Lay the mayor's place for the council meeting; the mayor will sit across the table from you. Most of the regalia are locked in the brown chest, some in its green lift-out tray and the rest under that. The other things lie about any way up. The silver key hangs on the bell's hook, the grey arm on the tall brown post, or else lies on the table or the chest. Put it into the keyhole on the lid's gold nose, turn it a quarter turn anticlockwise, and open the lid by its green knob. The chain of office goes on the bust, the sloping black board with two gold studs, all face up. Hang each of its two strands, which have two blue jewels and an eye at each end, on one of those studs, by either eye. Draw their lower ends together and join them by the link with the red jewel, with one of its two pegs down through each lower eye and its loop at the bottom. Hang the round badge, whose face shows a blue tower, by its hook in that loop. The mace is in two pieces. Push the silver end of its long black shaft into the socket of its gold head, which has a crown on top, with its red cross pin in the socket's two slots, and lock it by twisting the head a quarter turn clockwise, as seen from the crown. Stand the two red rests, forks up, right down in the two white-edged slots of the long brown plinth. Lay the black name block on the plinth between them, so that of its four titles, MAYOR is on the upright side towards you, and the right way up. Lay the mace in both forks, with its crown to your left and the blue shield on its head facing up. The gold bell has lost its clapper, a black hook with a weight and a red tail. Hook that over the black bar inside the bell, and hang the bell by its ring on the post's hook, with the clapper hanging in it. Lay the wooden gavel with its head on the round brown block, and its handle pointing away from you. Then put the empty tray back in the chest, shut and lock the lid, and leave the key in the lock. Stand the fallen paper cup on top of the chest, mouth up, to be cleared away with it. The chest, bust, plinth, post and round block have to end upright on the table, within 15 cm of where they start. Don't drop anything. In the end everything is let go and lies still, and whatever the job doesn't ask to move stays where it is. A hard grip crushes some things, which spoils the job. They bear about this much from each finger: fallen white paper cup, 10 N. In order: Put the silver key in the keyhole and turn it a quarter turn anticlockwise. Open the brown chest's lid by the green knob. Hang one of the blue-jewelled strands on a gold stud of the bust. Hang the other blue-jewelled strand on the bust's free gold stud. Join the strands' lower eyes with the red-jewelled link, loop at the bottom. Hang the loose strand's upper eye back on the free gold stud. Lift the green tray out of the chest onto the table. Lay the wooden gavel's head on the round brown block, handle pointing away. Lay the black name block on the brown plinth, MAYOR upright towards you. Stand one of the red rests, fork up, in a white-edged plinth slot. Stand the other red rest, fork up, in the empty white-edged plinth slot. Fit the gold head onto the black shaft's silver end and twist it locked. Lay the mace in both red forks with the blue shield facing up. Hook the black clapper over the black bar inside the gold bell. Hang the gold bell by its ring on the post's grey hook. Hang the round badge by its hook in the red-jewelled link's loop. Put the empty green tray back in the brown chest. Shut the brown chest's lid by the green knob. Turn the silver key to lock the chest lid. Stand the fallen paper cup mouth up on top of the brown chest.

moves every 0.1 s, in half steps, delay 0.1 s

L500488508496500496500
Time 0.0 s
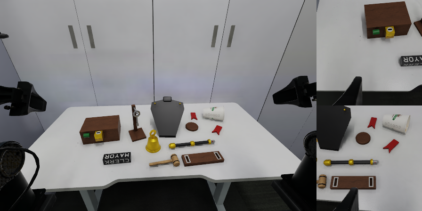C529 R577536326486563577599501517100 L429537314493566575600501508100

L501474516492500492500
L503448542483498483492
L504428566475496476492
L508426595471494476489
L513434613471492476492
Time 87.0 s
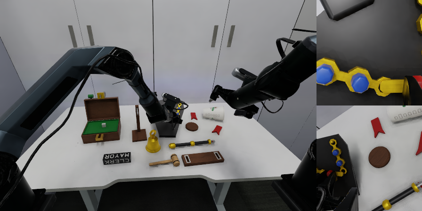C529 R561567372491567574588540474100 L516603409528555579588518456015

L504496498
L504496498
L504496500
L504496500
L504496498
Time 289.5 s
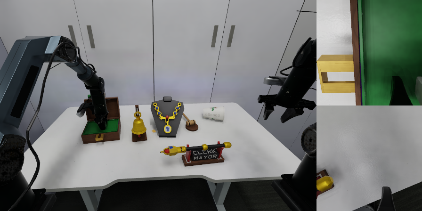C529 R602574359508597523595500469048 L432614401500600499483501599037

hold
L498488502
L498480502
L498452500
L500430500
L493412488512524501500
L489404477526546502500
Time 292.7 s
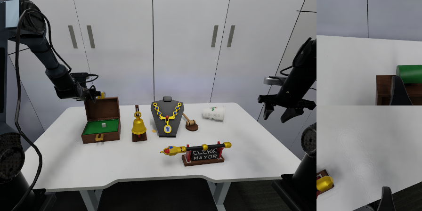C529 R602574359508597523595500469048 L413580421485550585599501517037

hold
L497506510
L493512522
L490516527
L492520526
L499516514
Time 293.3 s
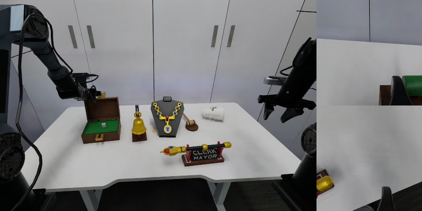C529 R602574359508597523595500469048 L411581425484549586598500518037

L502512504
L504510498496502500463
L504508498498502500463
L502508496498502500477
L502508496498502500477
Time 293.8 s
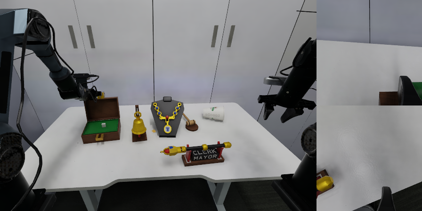C529 R602574359508597523595500469048 L411582427484549586598500518024

L500506498498502500477
L502504492
L505504486496500500490
L508500470492500500490
L511498455490500497490
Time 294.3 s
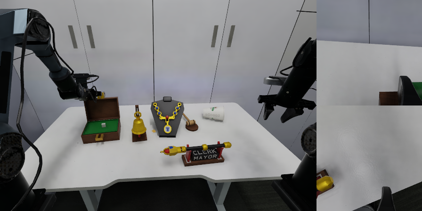C529 R602574359508597523595500469048 L411582426485549586599500517024

L512500431486500497490
L515502415482500497490
L518512405480500497490
L518522403478500497490
L516534403478500497490
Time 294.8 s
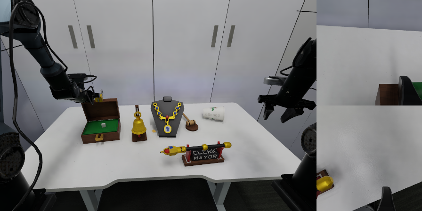C529 R602574359508597523595500469048 L413581415486554583599500517024

L516542403478500497490
L516554407478500497490
L516564409478500497490
L513574417478500497490
L513582421476498497490
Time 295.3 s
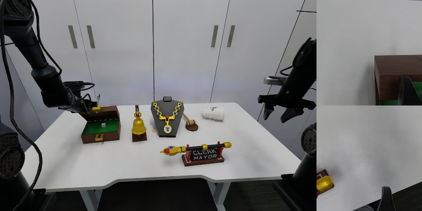C529 R602574359508597523595500469048 L416587397487563577599500517024

L512588433478500497490
L509588444480500497490
L506570466488498497490
L503556476492498498490
L501550482494500500490
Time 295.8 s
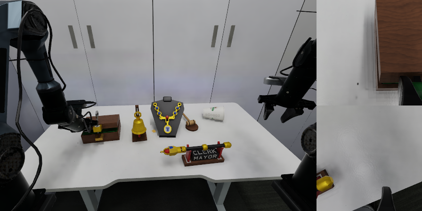C529 R602574359508597523595500469048 L418605384489574566599500516024

L501546486494500500490
L501530490
L502514492
L502504494
L502504494
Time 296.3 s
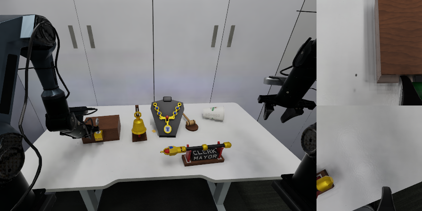C529 R602574359508597523595500469048 L419611383489576564599500517024

L502504494
L502504494
L500504494
L500504494
L500504494
L500504496
L500504496
L500502496
L500502498
L500502498
L500502498498498500515
L500502498498498500515
L500502498498500500512
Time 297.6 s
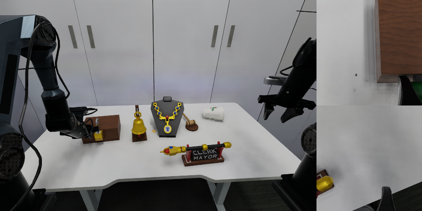C529 R602574359508597523595500469048 L418611382489576564599500517031

L500496504
L500492506
L500492506
L502486498
L502478492
L506458474
L508442460
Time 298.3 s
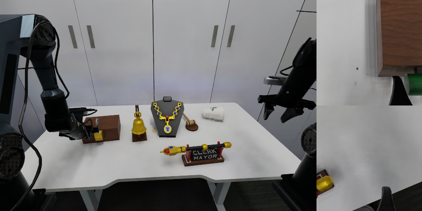C529 R602574359508597523595500469048 L419610380489577563599501517037

L513406479510502499500
L516376503516502495500
L519358519520502493500
L523354525521502491500
L528358528513504491500
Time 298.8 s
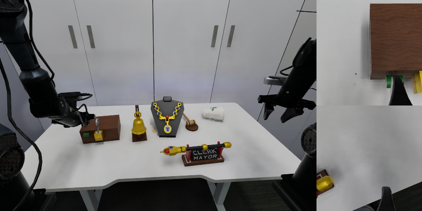C529 R602574359508597523595500469048 L421588378491572569599497516037

L532362530507506488500
L536396534487506487500
L536428532471506488500
L537484520444506491500
L531522510428504492500
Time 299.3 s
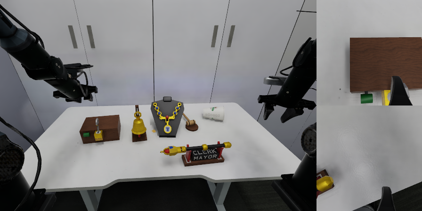C529 R602574359508597523595500469048 L428567385499576564599490513037

L522574495412500499500
L517608483402500500500
L511614479416498503500
L505604478434498504500
L501562486464498504500
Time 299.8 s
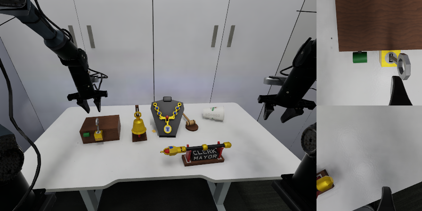C529 R602574359508597523595500469048 L432584384501599511599497516037

L498526496484500503500
hold
L500496506
L500496504
L500498504
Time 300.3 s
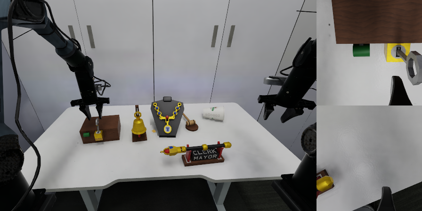C529 R602574359508597523595500469048 L432589383500600500599500517037

L500498504
hold
hold
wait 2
L496514498
L494528498
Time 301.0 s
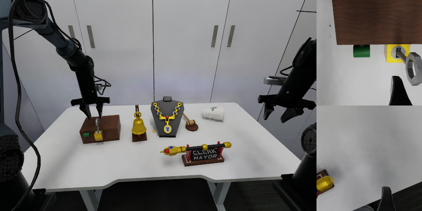C529 R602574359508597523595500469048 L432589383499600500599501517037

L494538498
L494540498
L494528500
L494516500
L496506500502500500462
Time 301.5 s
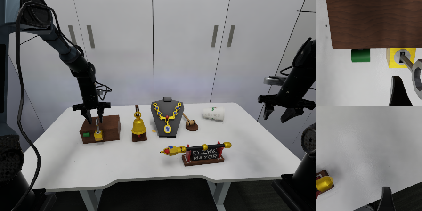C529 R602574359508597523595500469048 L432595382499600498599501516037

L496504498502500500462
L496504498502500500478
L494504498502500500495
L496504498502500500495
L496504498500500500495
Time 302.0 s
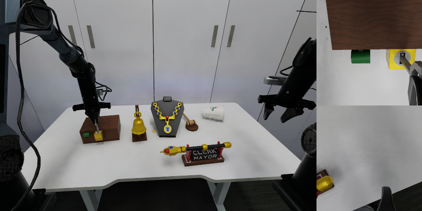C529 R602574359508597523595500469048 L432595383499600499599501516005

L498504498500512500495
L498502498500524500495
L498504498500552500495
L498504498500574502495
L498504500500588502495
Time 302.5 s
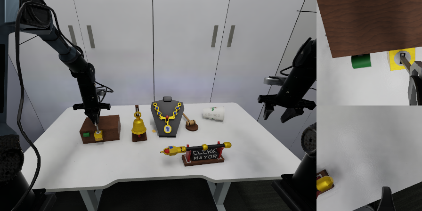C529 R602574359508597523595500469048 L432595382499600499600501498005

L498504500500594502495
L498504500500596502495
L500504500500598502495
L500504500500598502495
L500504500500596502495
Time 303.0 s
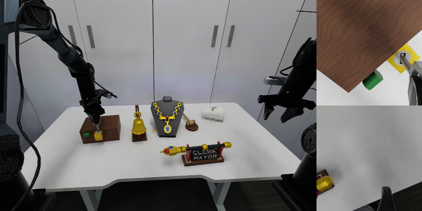C529 R602574359508597523595500469048 L431595382499600500578500437005

L500502500500590502495
L500502498500586502495
L502504498500570500495
L502504498500556500495
L502504498500546500495
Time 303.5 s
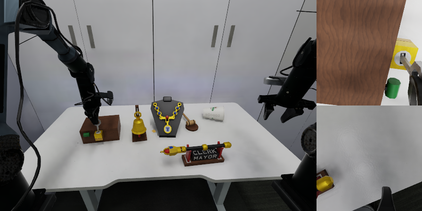C529 R602574359508597523595500469048 L431595383499600500529501404005

L502504498498542500495
L502504498498528500495
L502504498498516500495
L502504498
hold
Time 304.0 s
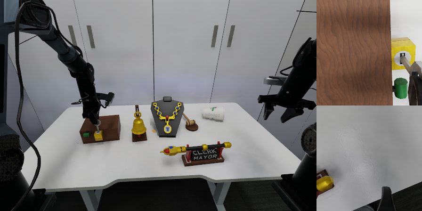C529 R602574359508597523595500469048 L431595383499600501508501400005

hold
hold
hold
hold
R501500518502492498500 L500502500500500500529
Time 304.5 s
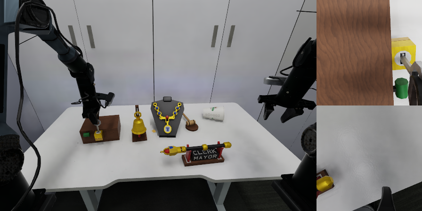C529 R602574359508597523595500469048 L431595383499600501507501400005

R500500534502482496500 L500502500500500500529
R501504580505458488514 L500500498500498500520
R503508622507438482514 L500494502
R499516646509426479517 L500494502
R495524650509422477510 L500494502
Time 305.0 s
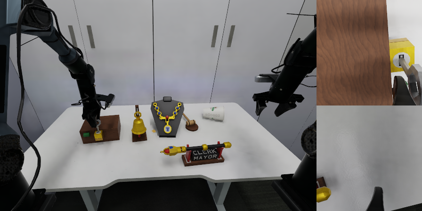C529 R602574369507596526599496486061 L431596382499600499506499400033

R487534647510422475515 L500484502
R481540645510422475511 L502472500
R474550641512422473515 L500446500
R468556636512422471510 L498424498
R460564630512424471506 L469426480504460498500
